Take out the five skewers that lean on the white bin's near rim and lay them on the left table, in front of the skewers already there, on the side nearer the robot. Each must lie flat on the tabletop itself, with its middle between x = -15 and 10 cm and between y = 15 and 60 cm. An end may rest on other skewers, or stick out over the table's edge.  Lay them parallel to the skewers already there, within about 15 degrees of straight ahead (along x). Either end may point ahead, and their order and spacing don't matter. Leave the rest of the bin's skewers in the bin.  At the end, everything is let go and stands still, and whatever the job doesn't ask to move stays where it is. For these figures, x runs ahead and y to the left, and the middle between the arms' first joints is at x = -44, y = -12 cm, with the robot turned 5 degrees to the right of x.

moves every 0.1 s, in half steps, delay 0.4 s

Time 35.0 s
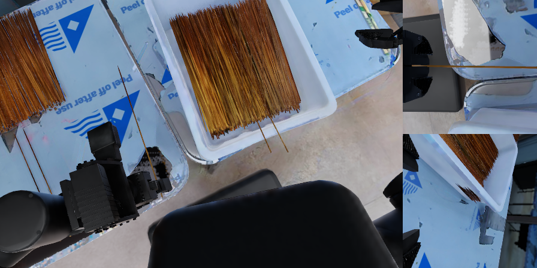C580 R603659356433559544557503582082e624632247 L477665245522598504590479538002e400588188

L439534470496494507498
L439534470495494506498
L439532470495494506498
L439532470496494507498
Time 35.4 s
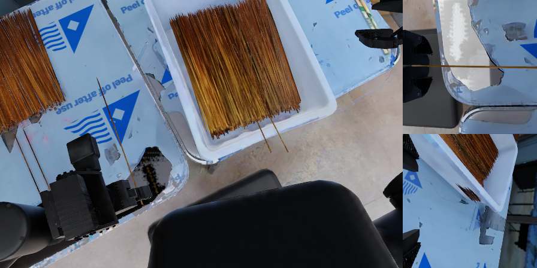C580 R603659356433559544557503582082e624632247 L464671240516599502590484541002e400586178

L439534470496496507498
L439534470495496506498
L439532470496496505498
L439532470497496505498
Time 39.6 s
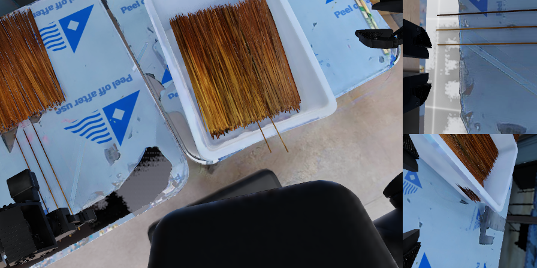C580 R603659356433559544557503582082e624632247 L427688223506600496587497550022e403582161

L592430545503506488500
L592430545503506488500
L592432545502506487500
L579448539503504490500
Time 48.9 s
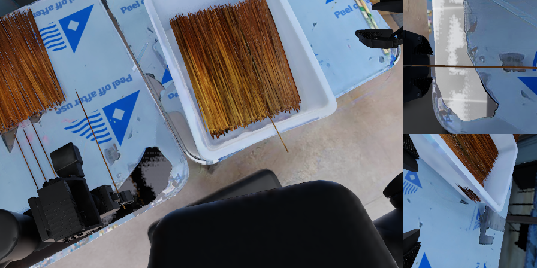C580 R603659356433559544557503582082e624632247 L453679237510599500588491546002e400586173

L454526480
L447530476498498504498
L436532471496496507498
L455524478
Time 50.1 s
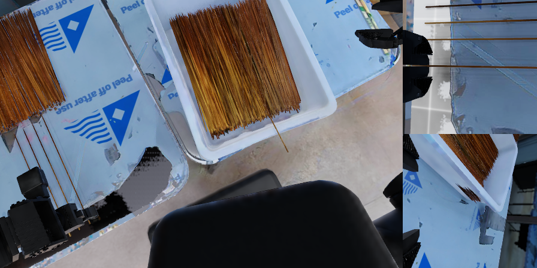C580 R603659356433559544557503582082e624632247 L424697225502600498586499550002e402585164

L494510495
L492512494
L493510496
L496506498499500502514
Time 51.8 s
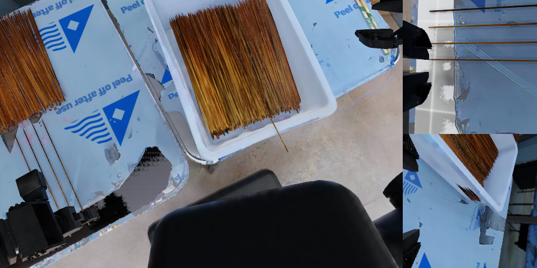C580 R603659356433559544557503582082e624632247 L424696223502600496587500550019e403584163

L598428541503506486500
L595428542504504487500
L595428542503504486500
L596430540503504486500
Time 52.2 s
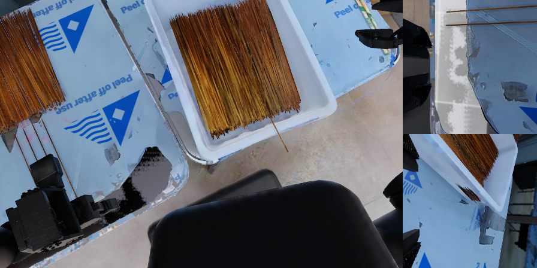C580 R603659356433559544557503582082e624632247 L444680231510599496587493549022e401584167

L596430540503506484500
L583446534504506487500e496486567
L567462531503504490500e498484564
L562470524502502492500
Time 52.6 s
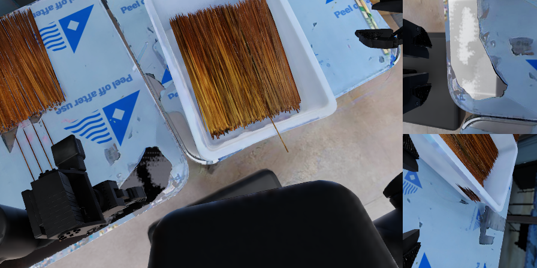C580 R603659356433559544557503582082e624632247 L464666238520598497587484548022e400585177

L566478524502502492500
L570484525503504490500
L572486526501504489500
L570492525500502491500
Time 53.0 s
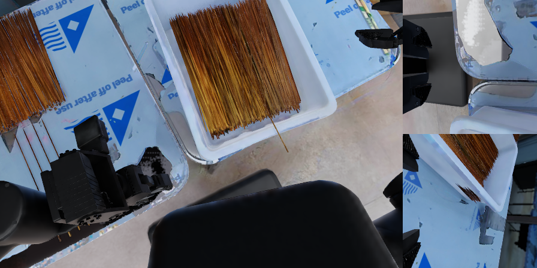C580 R603659356433559544557503582082e624632247 L478657244528596497586477545022e399584188

L571496528500502491500
L572498526501504489500
L570500525501502489500e528538556
L570500525502502492500e533546554
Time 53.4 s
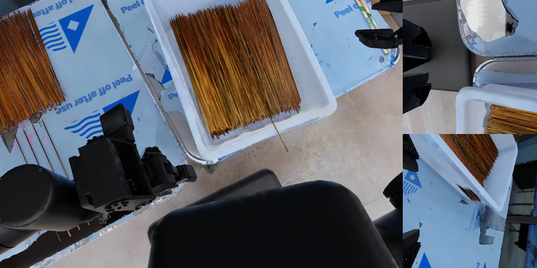C580 R603659356433559544557503582082e624632247 L494654250534594497585470544022e402585202

L572500526502502492500
L572498526500502491500
L571498528499502493500
L571498528501502494500e549548546
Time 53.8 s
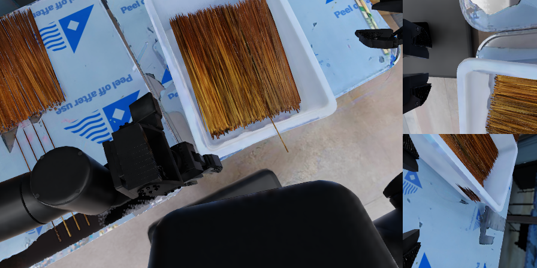C580 R603659356433559544557503582082e624632247 L508654255540592497584465542022e407590215

L553498519501502494500e539552526
L554500517499500493500
L562500524501500494500
L570498525
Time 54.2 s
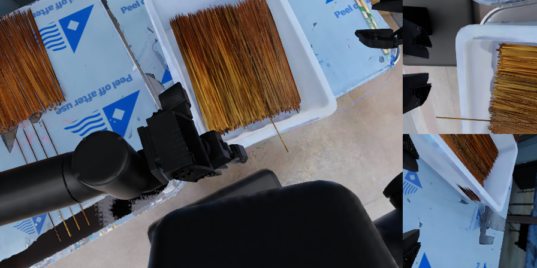C580 R603659356433559544557503582082e624632247 L521655261544590497583461541022e415596226

L551498518e544534524
L542500514e541536516
L541500516
L539498517
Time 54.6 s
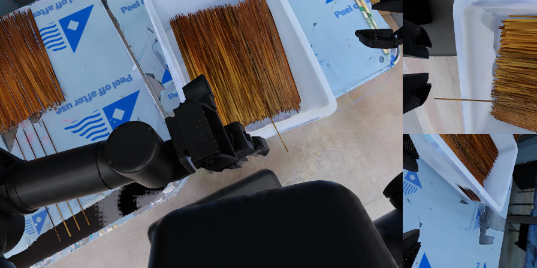C580 R603659356433559544557503582082e624632247 L533655265547588497581458541022e423604233

L529498514
L522498509
L519500507e518516504
L515500505e515516501
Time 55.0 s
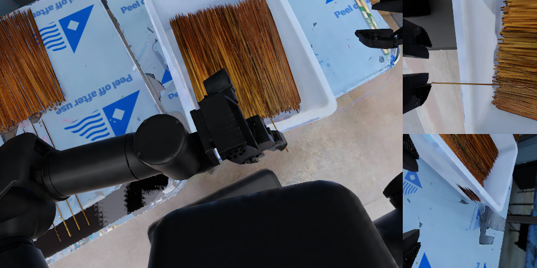C580 R603659356433559544557503582082e624632247 L542655268547588497581458540022e432608238

L515498505
L513498506
L512498508
L513498506
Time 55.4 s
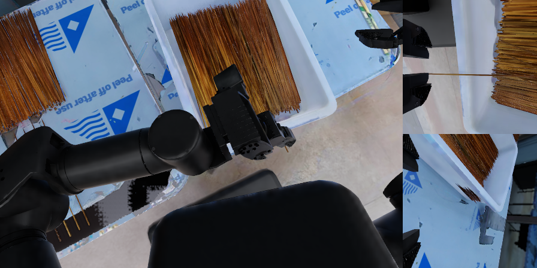C580 R603659356433559544557503582082e624632247 L546655269547588497581458540022e436610240

L509498504
L504498502
hold
hold
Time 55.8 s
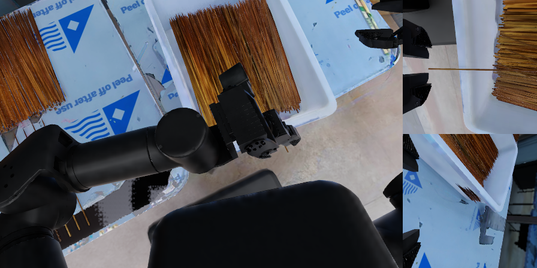C580 R603659356433559544557503582082e624632247 L549655270547588497581458540022e438611241

hold
L511522505
L521542508
L522548504
L518540504
L510522503499500497477
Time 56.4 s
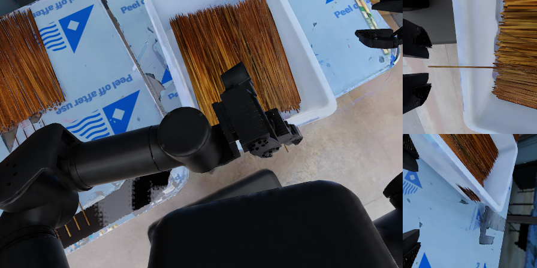C580 R603659356433559544557503582082e624632247 L550656271548588497581458540022e439611242

L504508500499500497477
L501500498500500500484
hold
hold
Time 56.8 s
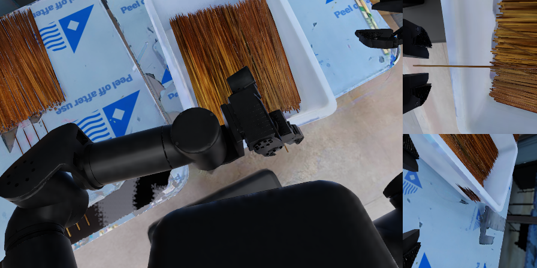C580 R603659356433559544557503582082e624632247 L553663272548588497581457540019e443613242

hold
L483480498508502502499
L463460498513502504499
L451446500521500508499
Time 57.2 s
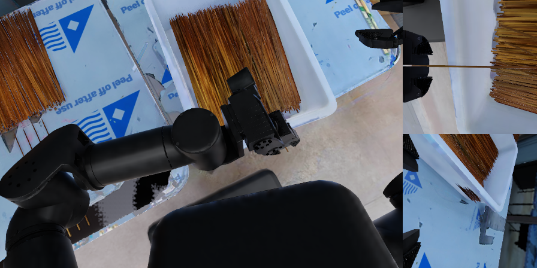C580 R603659356433559544557503582082e624632247 L554664272548588497581457541002e443614242

L447438503527498509499
L469460500518500504499
L490486502506500501499
L498498504
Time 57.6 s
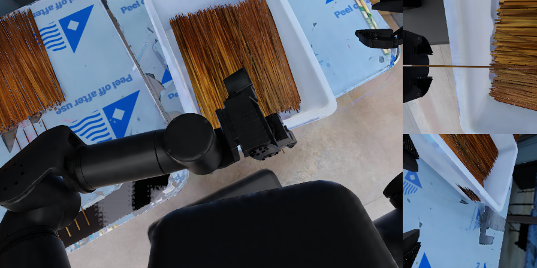C580 R603659356433559544557503582082e624632247 L549659271546589502582457537002e439611241

hold
hold
L496498500
L494500499
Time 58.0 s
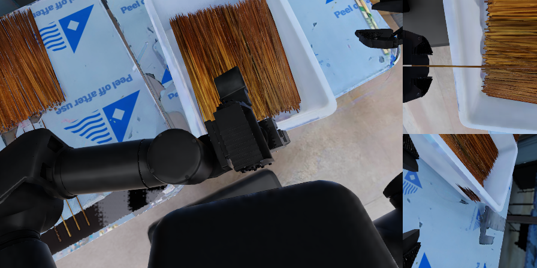C580 R603659356433559544557503582082e624632247 L544653271543590511583456533002e434608240

L468500489
L443498479499498502499e445472471
L431498477e436466462
L429500476500500504499
L429502472497498505499
L432500471497498505499
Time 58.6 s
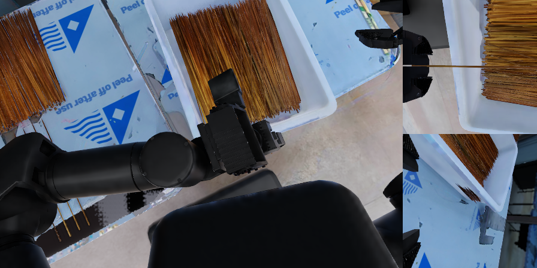C580 R603659356433559544557503582082e624632247 L540653270543590511583456533002e430607238

L431502473497498505499
L430502475496498507499
L432504475496496507499e458470448
L434506476496496507499
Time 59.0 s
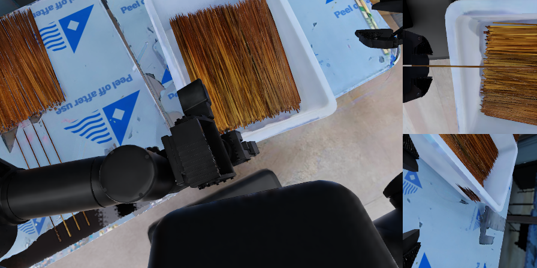C580 R603659356433559544557503582082e624632247 L526653265540591510584459535002e419602229

L431512473496498507499
L431514473496498507499
L433518474496496509499
L435522475496496509499
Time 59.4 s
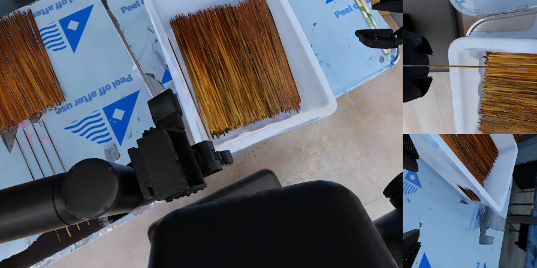C580 R603659356433559544557503582082e624632247 L512654260536593509585463537002e410598218

L435524475496496509499
L435526475496496509499
L435530475496498509499e484476450
L436532475496496509499e488476452
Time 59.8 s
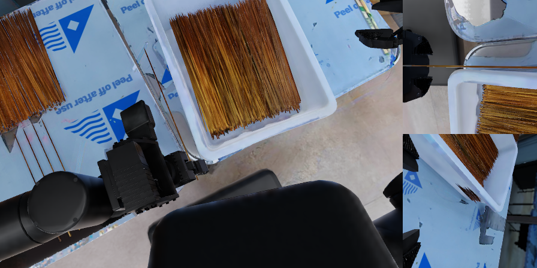C580 R603659356433559544557503582082e624632247 L500657255531595508586468539002e404594207

L435534477497496510499
L438534476496496509499
L440536477496496509499
L441538475496496509499
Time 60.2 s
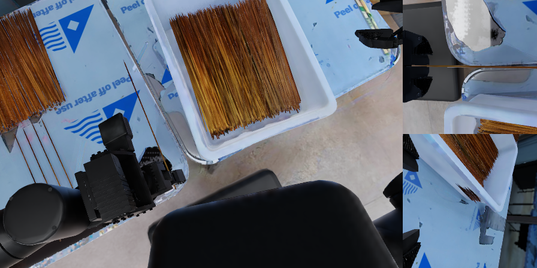C580 R603659356433559544557503582082e624632247 L485663249524597505588476542002e401590195

L442538474496496509499
L441538475496496509499
L441536475495496506499
L440538473495496506499
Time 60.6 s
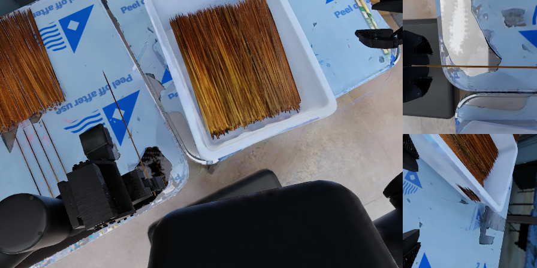C580 R603659356433559544557503582082e624632247 L472669245517598504588483544002e400588186

L439538475496496509499
L442538474496496507499
L442538474496496505499
L438538472495496506499
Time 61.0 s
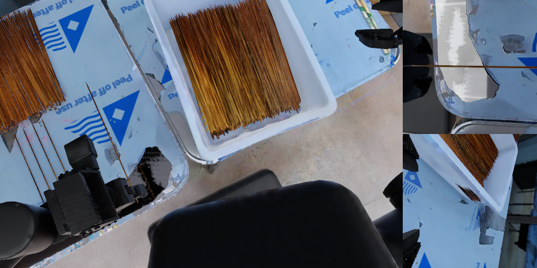C580 R603659356433559544557503582082e624632247 L460677240512599502588489546002e400587179

L456526481497498505499
L458526482498498504499
L449532477498498504499
L440538473496498505499
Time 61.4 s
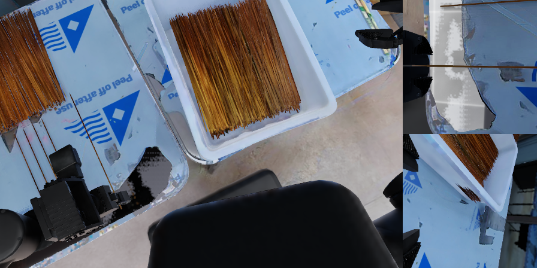C580 R603659356433559544557503582082e624632247 L448684236507600499587495549002e401587173

L457528479
L468528484
L475532488499498502499
L478532487
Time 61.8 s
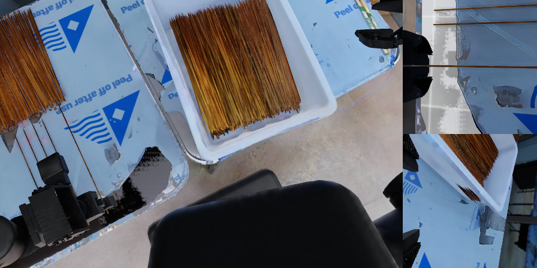C580 R603659356433559544557503582082e624632247 L438690232503600498587498549002e401586169

L486526488
L489520490
L491516491
L492514494
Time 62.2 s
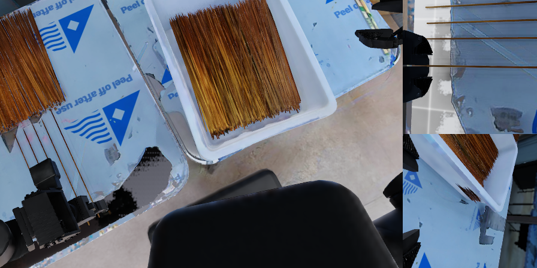C580 R603659356433559544557503582082e624632247 L431696229502600498586500550002e401586168

L494512495
L495512496
L494512495
L496510494
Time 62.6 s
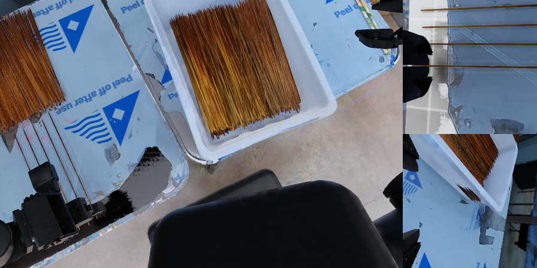C580 R603659356433559544557503582082e624632247 L428699228502600498586500551002e401587168

L500506496500500500514
L502506496500500500513
L501504498500500500510
hold
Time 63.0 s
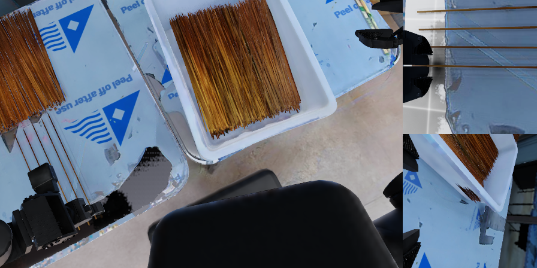C580 R603659356433559544557503582082e624632247 L427701228502600498586500550002e401587168

hold
hold
hold
hold
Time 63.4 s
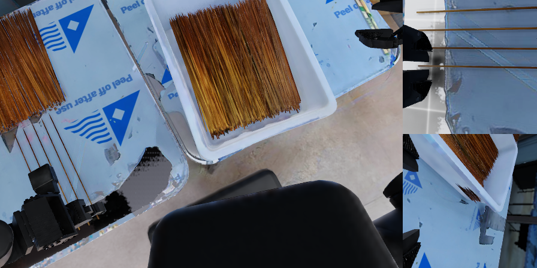C580 R603659356433559544557503582082e624632247 L427702227501600498586500550012e401587168

hold
L500482500498500499507
L500464500500500500507
L492432503502500501535
L489408499502500501532
L482404500502500501540
L477412497502500501540
L482450500502500501532
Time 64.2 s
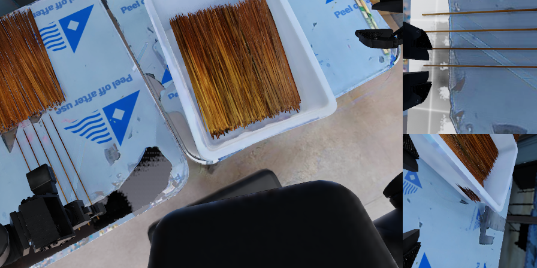C580 R603659356433559544557503582082e624632247 L427699226502600497586500550017e402586167

L491482505502498501520
L499496502500500500509
hold
hold
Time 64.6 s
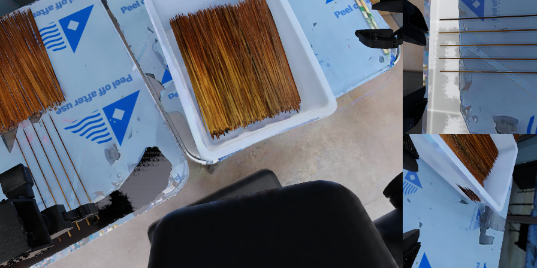C580 R603659356433559544557503582082e624632247 L424681225502600496587500550067e403581159

L499498502
hold
hold
hold
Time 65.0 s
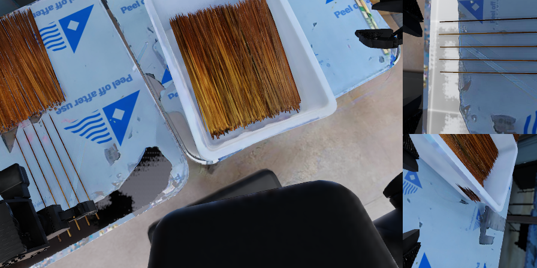C580 R603659356433559544557503582082e624632247 L424680225502600496587500550082e404581158

hold
hold
hold
hold
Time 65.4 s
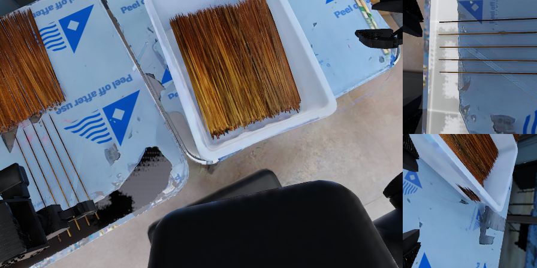C580 R603659356433559544557503582082e624632247 L424680225502600497587500550082e404581158

hold
hold
hold
hold
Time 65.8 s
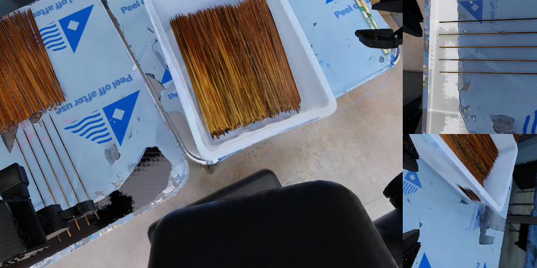C580 R603659356433559544557503582082e624632247 L424680225502600497587500550082e404581158

done
